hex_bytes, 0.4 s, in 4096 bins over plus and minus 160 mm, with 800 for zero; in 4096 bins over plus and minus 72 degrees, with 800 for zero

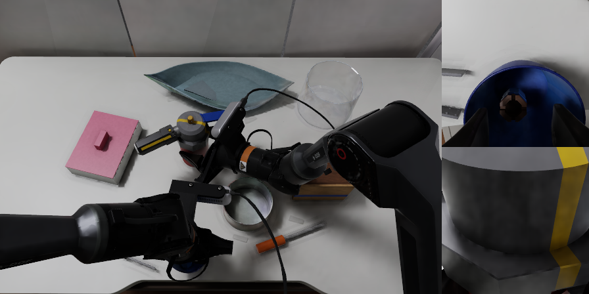R -58 646 363, -81 35 47, 50 0 86, 62. L -62 617 137, 2 99 11, 99 -1 -11, 40. Camera 706, 0 88 48, 100 0 0

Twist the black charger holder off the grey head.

8008008008008008007B9AFD6926D6967934A977E8
